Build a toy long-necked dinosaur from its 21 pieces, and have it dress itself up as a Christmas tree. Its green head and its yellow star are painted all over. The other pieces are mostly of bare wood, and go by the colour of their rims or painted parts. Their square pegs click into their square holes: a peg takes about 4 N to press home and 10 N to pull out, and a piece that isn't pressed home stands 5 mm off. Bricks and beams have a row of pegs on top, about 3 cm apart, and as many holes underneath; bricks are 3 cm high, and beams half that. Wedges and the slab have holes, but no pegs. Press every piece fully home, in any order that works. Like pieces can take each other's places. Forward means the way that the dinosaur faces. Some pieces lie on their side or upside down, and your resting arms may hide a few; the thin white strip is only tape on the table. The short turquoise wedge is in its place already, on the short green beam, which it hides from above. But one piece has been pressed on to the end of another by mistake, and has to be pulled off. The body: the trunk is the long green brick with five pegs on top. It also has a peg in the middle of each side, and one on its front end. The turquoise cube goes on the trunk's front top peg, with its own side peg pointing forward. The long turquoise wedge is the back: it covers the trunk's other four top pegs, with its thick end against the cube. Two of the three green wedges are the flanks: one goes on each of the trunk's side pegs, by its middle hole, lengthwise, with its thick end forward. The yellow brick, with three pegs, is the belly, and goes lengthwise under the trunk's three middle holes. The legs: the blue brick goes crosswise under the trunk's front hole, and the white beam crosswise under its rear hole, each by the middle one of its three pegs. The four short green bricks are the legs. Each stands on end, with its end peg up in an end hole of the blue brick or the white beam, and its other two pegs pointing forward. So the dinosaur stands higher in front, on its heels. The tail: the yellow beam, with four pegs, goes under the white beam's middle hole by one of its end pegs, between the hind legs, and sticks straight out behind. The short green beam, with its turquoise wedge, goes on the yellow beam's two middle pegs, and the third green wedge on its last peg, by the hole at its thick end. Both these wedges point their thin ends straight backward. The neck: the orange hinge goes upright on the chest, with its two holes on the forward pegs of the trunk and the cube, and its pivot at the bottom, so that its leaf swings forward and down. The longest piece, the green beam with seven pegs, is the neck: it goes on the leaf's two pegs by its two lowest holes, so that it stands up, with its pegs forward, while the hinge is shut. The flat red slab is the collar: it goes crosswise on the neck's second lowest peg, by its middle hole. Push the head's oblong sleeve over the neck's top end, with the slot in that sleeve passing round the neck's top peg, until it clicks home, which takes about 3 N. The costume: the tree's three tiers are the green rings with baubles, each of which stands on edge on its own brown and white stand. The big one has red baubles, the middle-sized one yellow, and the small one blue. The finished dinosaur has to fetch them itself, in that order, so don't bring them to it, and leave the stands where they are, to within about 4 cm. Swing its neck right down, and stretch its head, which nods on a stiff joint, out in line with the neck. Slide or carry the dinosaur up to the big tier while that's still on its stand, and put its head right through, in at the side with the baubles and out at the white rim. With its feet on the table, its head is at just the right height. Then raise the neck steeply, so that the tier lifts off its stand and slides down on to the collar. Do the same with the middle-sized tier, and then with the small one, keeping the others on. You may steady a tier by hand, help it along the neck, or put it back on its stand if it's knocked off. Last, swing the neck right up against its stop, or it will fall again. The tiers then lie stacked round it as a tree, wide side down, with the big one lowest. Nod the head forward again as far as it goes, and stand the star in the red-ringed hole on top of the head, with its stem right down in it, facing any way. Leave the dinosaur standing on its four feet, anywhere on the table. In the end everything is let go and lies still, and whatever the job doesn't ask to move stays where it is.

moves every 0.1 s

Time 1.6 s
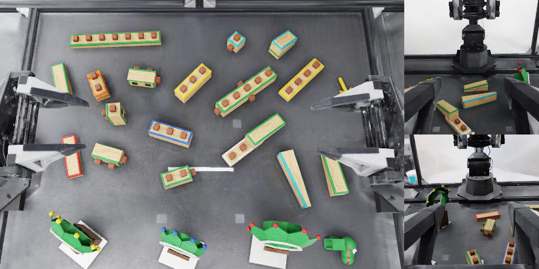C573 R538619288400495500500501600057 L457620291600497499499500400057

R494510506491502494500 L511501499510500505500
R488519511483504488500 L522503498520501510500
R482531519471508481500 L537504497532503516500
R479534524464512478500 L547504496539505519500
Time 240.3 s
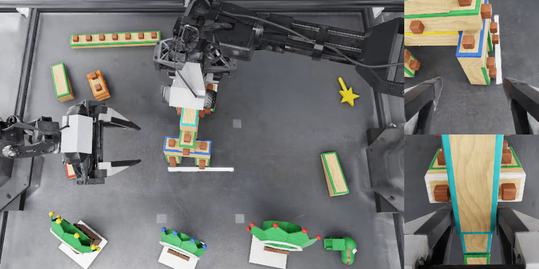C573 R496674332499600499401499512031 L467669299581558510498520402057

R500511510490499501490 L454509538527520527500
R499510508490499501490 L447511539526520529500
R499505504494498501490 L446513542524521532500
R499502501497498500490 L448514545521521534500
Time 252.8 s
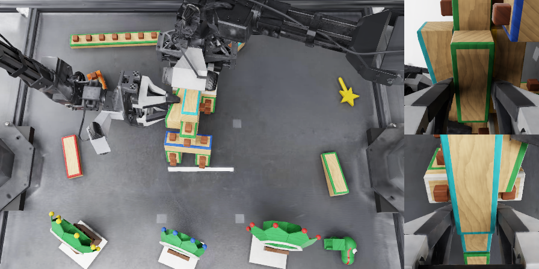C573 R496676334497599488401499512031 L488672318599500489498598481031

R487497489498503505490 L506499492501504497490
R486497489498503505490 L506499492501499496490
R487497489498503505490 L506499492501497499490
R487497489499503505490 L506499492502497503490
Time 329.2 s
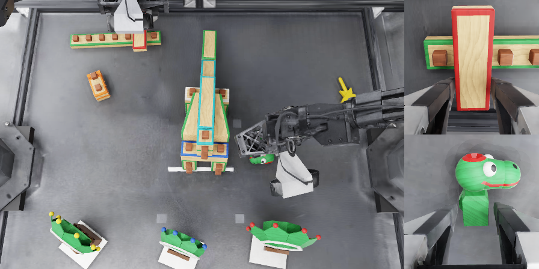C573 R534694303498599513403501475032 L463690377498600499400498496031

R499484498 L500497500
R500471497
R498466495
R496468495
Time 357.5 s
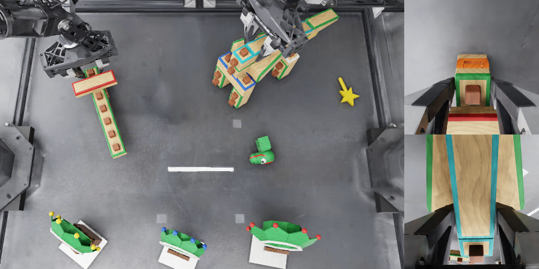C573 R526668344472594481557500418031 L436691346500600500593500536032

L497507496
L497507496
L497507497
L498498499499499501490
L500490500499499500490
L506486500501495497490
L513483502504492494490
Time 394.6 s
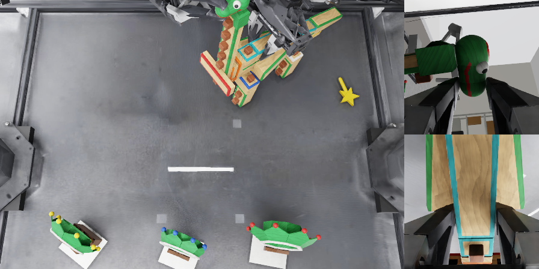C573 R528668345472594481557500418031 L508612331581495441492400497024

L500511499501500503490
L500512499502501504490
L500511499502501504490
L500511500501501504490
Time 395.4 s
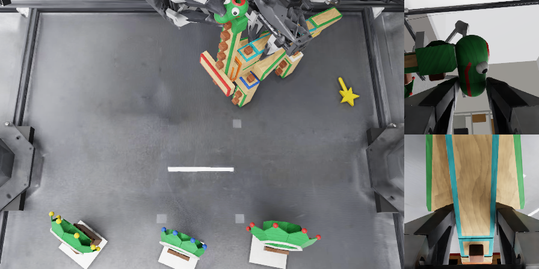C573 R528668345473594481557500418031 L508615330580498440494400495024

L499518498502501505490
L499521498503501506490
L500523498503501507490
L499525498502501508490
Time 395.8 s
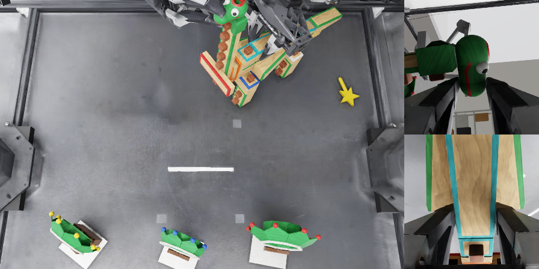C573 R528668345473594481557500418031 L507615330580499440494400494024

L500524499503501510490
L500524499504500511490
L501523500500500510490
L502523501496501508490
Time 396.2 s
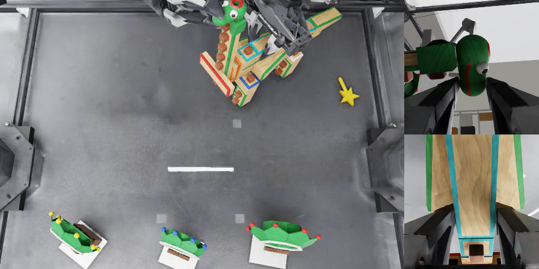C573 R528668345473594481557500418031 L507615330580502440497400492024

L501524502497501504490
L500523502499501501490
L501523500503501502490
L501523500505500505490
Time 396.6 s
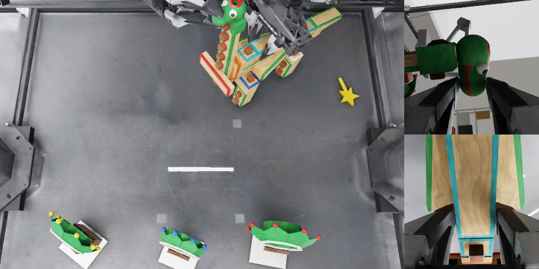C573 R528668345473594481557500418031 L507615330579499439493401493024

L502524500503500508490
L502523501501500511490
L502523502500500509490
L501524502500500507490
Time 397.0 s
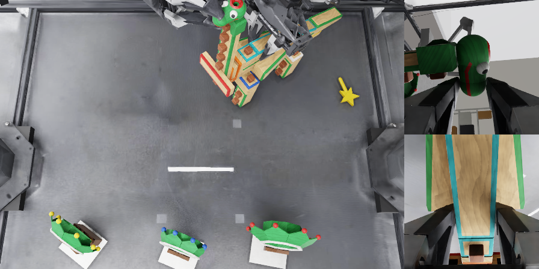C573 R528668345473594481557500418031 L507615329579501439495400492024

L501523502500500506490
L502523501500500506490
L502523501500500506490
L502523501500500507490
L501522501500500507490
L501522501500500506490
L501522501500500506490
L501523501500500507490
L501523501500500507490
L501522501500500506490
L501523501500500507490
L501523501500500507490
L499514500498499503490
L496507499495498499490
L485509491495498499490
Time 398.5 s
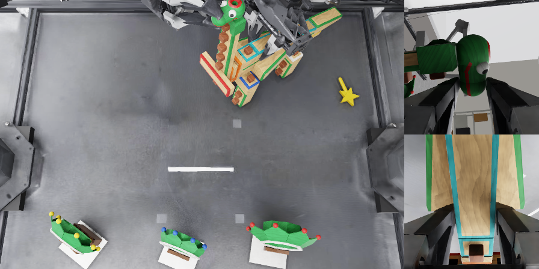C573 R528668345473594481557500418031 L506615329580497441492400495024

L475509482496499499490
L469513477
L468517476498500502490
L467519475498500503490
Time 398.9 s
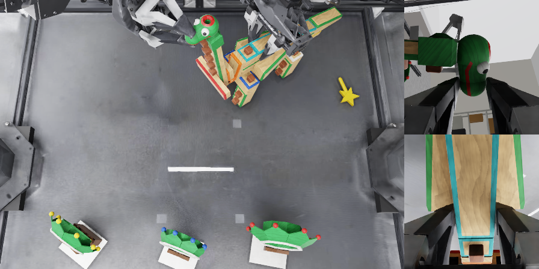C573 R528668345473594481557500418031 L495617322581494441490401496024

L479515484498501503490
L480518485498501503490
L476523482499501503490
L471527479499500504490
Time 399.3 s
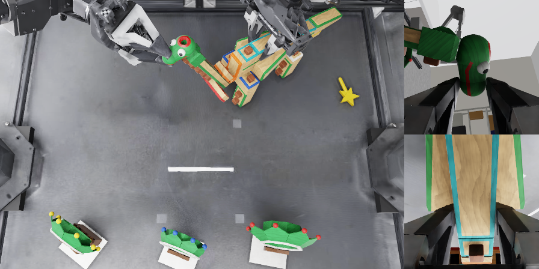C573 R528668345473594481557500418031 L487621316580493441489401496024

L481522485498500504490
L482525487498500504490
L479530485499500503490
L478531485498500503490
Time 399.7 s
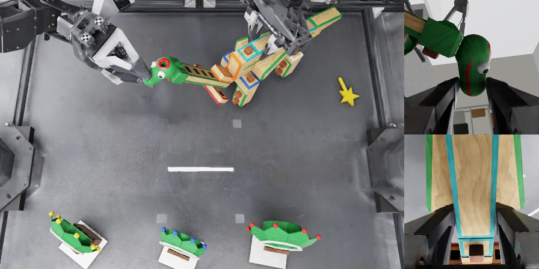C573 R528668345473594481557500418031 L479627310580494440489401496024

L479535485497500504490
L479538485497500504490
L480538488497499504490
L482540490497499505490
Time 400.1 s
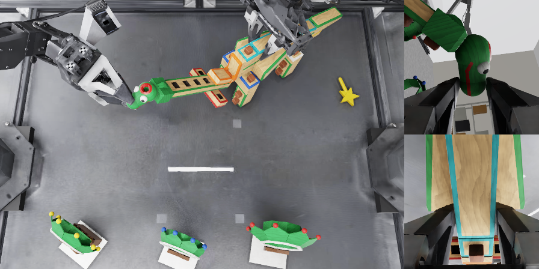C573 R528668345473594481557500418031 L471637304579493440488401496024

L483542491497499505490
L484543492497499504490
R498500499 L486544495497498504490
R498500499 L488545497497498504490
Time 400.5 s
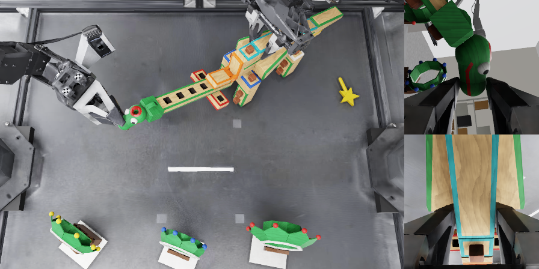C573 R529668346473594481557500418031 L466650300579494438489401496024

R497500499 L492533501497497504490
R496501497 L494530502497497503490
R496500498 L495529503498497502490
R497500498 L497522505498497502490
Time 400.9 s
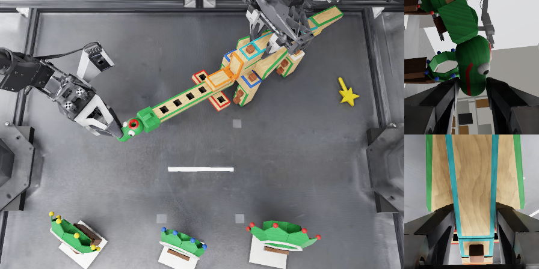C573 R529668346473594481557500418031 L463660298578495438490401496024

R496500498 L498520505497496502490
R496500498 L498519506498496502490
R497501498 L498518506498496502490
R497501498 L499515506498496501490
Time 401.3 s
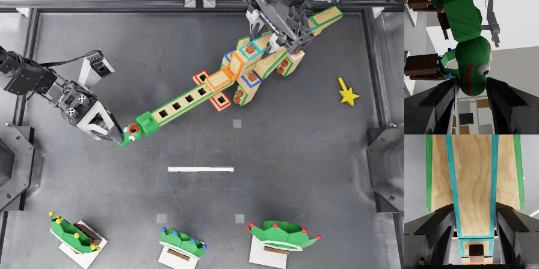C573 R529668346473594481557500418031 L462666297578495438491400497024

R497500498 L500513507498496501490
R496500497 L499511507498496501490
R496500498 L499510507498496501490
R497501498 L500509507498496501490
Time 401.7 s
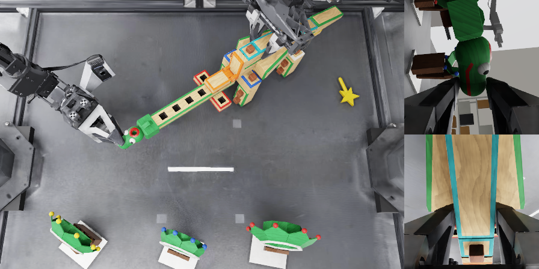C573 R529668346473594481557500418031 L462669297579495438492400497024

R496500498 L499509506498497501490
R496500497 L500507507498497501490
R497500498 L500504506499497500490
R497500497 L500503506
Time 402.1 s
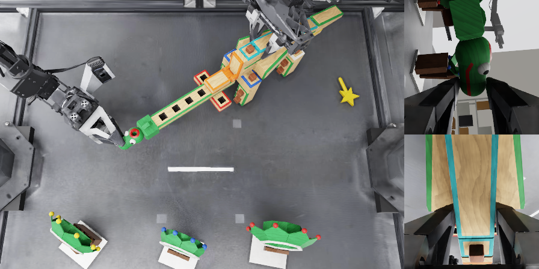C573 R529668346473594481557500418031 L462671297579495439492400497024

R497500497 L500502506
R497501497 L500502506
R497500498 L500502506499497501490
R497500497 L500502506
R497500498 L500501506499497501490
R497500497 L501502506
R497500497 L500501506499498501514
R498500498 L500501506499498501511
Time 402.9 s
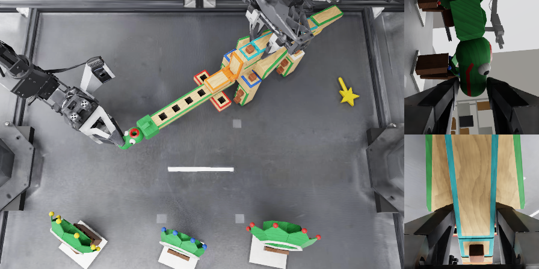C573 R528668346473594481557500417031 L462671298580495440492400497029

R498500498 L500502506499498501508
hold
hold
hold
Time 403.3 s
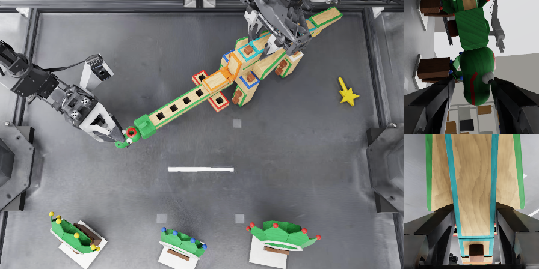C573 R528668345472594481556500417031 L462671299581495441492400497034

hold
hold
R500501500500500500516 L491500505
R500501500500500500516 L482500512
R500500500500500500513 L473499519499499500523
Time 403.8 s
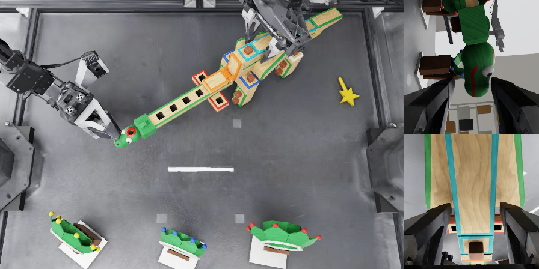C573 R527668345472594481556500417044 L458672302581495441493400498039

R502501501 L468498522499499499523
R502501502 L477498514499501499513
R497501500503500496500 L477495512
R492502497505499493500 L474493512
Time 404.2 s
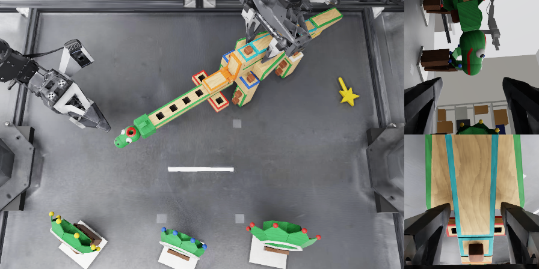C573 R527668345474595482556500417045 L449671309581494441492400499056

R487501494506499492500 L475493514
R486501493506499492500 L480493512
R491501497504499495500 L490495504
R496501500502500498500 L496496500
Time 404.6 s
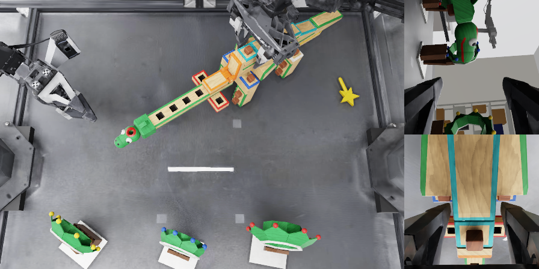C573 R524668342482597487558500419045 L444670313581494442492400500056

R498501503501501499495 L499497499
R499501504500501499495 L500497499
R499500503 L500498499
R499500502 L500498499
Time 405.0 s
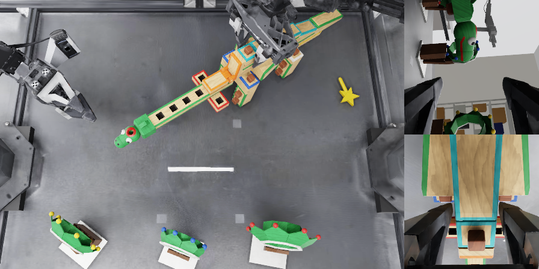C573 R523668342483598487558500419041 L443669313581494441492400499056

R499500502 L500498499
R500501502 L500499499
R500500501500501500460
R500500501500501500460
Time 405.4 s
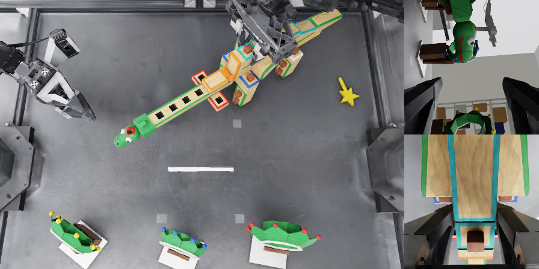C573 R523668342483598487558499418031 L443669313581494441492400499056

R500501500501500500470
R500501500500500500470
R500500501501500501470
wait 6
R500490500
R500481500
R500474501
R498469501
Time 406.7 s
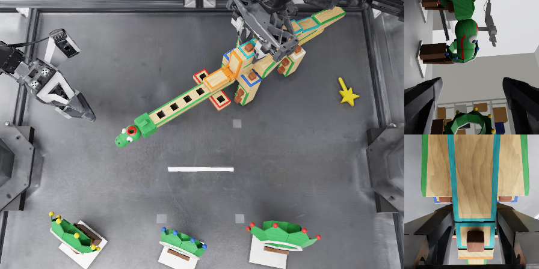C573 R524666343485598487558498418031 L443669313581494441492400499056

R498474501
R498479501
R512481496502498502490
R525480491503496501490
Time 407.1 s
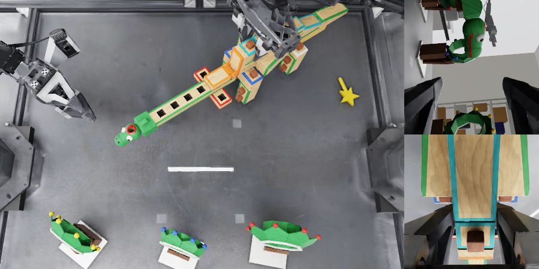C573 R525664342485598487558498419031 L443669313581494441492400499056

R536480487503495501490
R541484486503494500490
R532486490503496500490
R532487491503496500490
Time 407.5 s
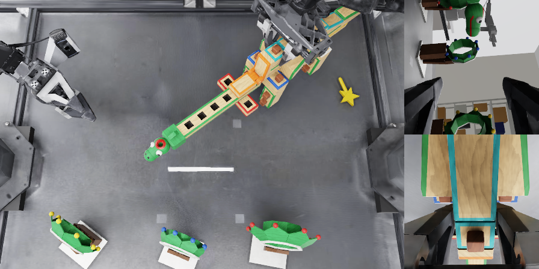C573 R537661338488599488563498422031 L443669313581494441492400499056

R536487490503495500490
R531488491503495500490
R533489493503495500490
R537490492503495499490
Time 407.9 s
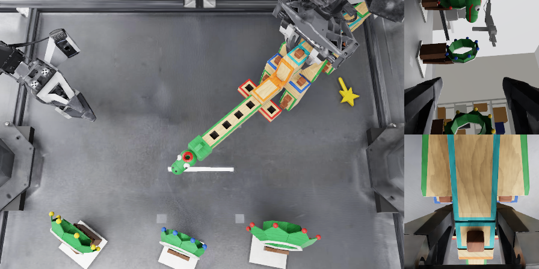C573 R547658334490599490567500426031 L443669313581494441492400499056

R532491494502496499490
R534493494502496499490
R538495493503494499490
R532495494503496499490
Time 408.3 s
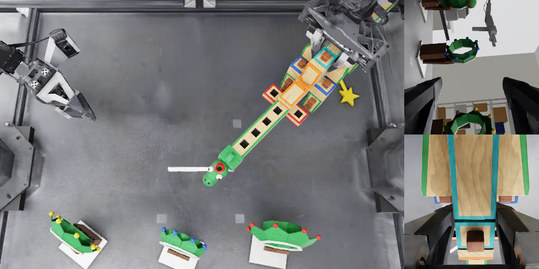C573 R559657332492599492571500430031 L443669313581494441492400499056

R533496494502496498490
R536498493502495498490
R532498494502495498490
R529500495502496498490
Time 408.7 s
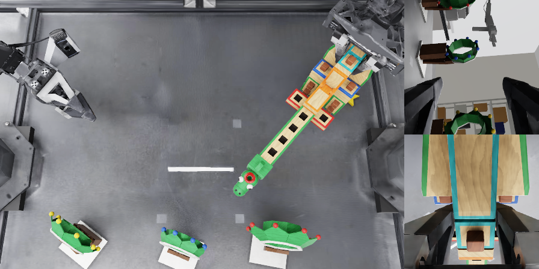C573 R569656330494600494575500433031 L443669313581494441492400499056

R526501494501496498490
R524501494501496499490
R521501495501497499490
R516501497
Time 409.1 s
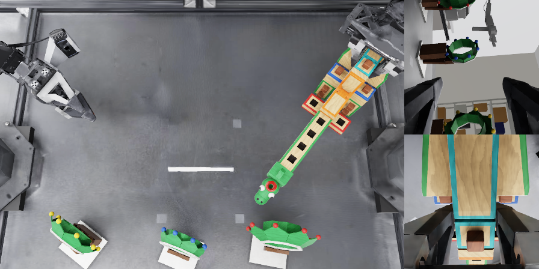C573 R576656328495600495577501436031 L443669313581494441492400499056

R513501498500498498490
R512500498
R511500498
R512500498500498499490
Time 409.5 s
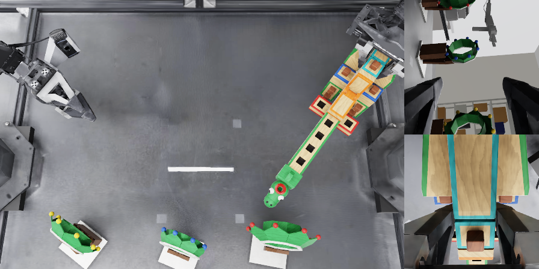C573 R580656328496600496578500437031 L443669313581494441492400499056

R512500498
R510501498501498499490
R507501499
R504501499
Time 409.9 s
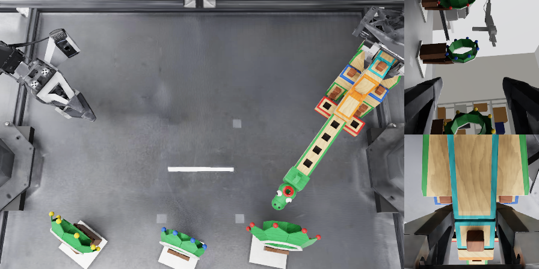C573 R582656327496600497579501438031 L443669313581494441492400499056

R503501499
R503501500
R502501500
R502501500
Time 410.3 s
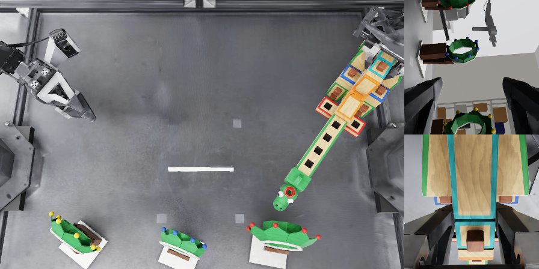C573 R582656327497600497579501439031 L443669313581494441492400499056

hold
hold
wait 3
R497501497502497499490
R494501494503494498490
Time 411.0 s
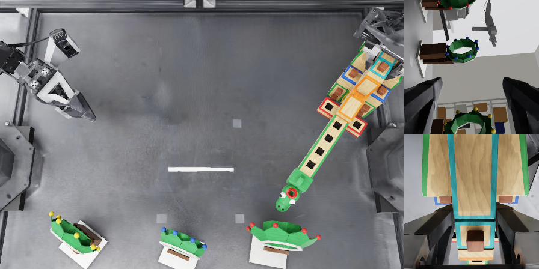C573 R583657327498600498580500440031 L443669313581494441492400499056

R488501491504492499490
R485501490503493499490
R484500492502494500490
R484500494501495500490
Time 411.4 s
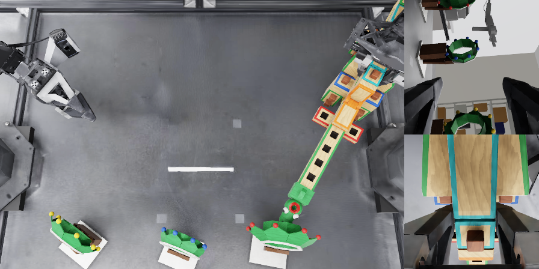C573 R578657324499600500585501447031 L443669313581494441492400499056

R483500495500495499490
R481500496500495500490
R479498497501495500490
R479498497501495501490
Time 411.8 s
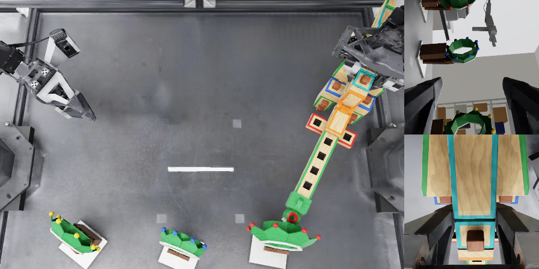C573 R574658322500600500588500452031 L443669313581494441492400499056

R479498498501495501490
R479499498500495501490
R479499498500495501490
R479499497500495502490
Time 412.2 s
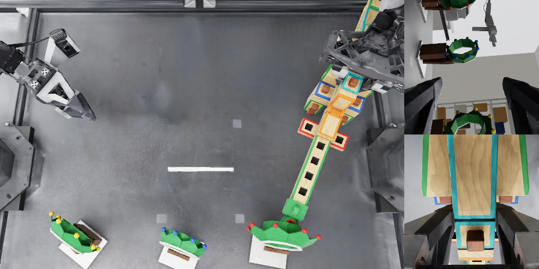C573 R568658321500600500591500458031 L443669313581494441492400499056

R478500497500495502490
R478500497499495502490
R478500496499494501490
R478500496499494501490
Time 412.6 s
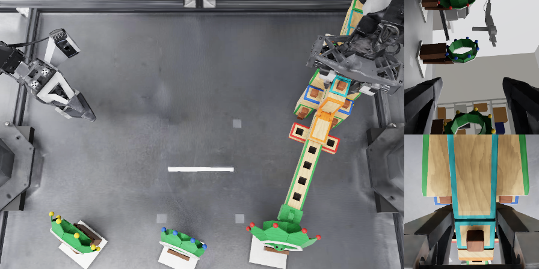C573 R563659320500600498593500463031 L443669313581494441492400499056

R478500495499493502490
R478501494499493502490
R479501494499493502490
R478500493499493502490
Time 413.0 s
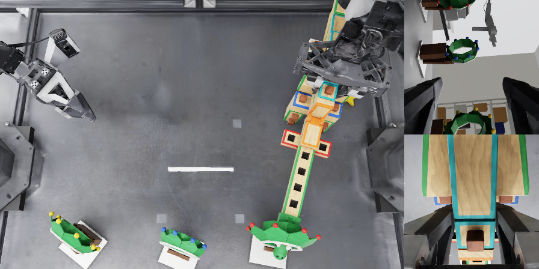C573 R557661318499600496595500470031 L443669313581494441492400499056

R476500491499493502490
R476501490499492502490
R476502488499492502490
R478502487498493502490
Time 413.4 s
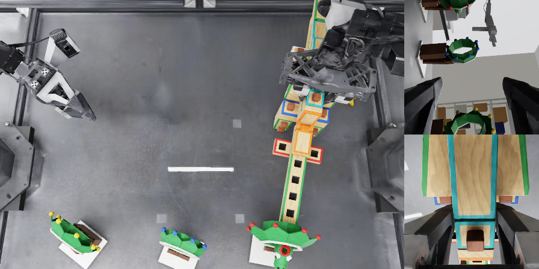C573 R551662315499600495597500478031 L443669313581494441492400499056

R481502484498495502490
R484503482498496502490
R488501487
R491501486
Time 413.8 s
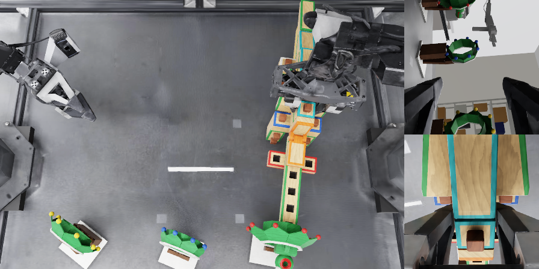C573 R548664310498600493598500482031 L443669313581494441492400499056

R493502487498500501490
R494503486
R496503489
R497503489
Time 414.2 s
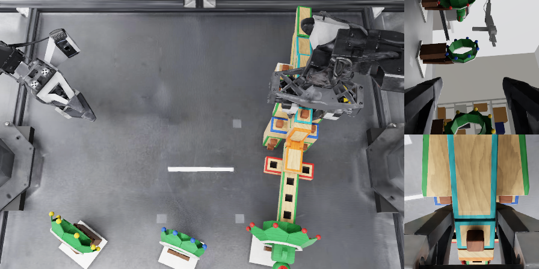C573 R546664307497600492598501482031 L443669313581494441492400499056

R497503489
R497503488498500500490
R497504488
R497503489
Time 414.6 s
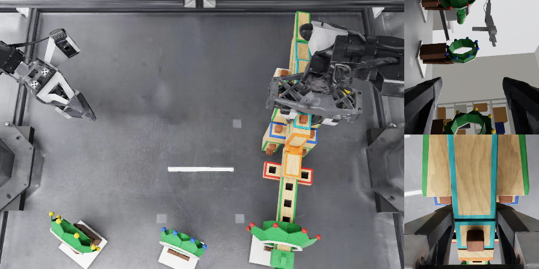C573 R546665305497600491598501483031 L443669313581494441492400499056

R498503492
R498502495
R499502496
R498501496
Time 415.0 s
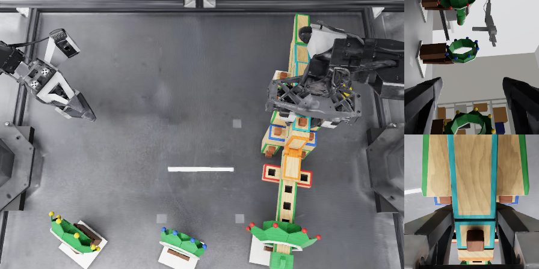C573 R545665304497600490598501482031 L443669313581494441492400499056

R499501496
R500501498
hold
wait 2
R500492501493500501490
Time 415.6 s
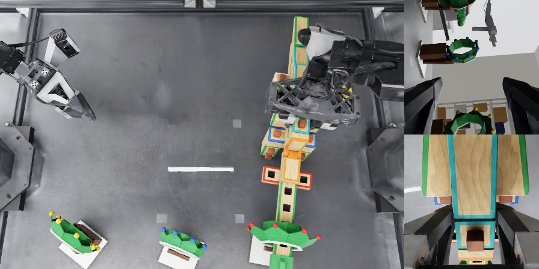C573 R545665303497599489599501483031 L443669313581494441492400499056

R500484501486500502490
R497475505480502504490
R492469508477503505490
R478464510477506507490
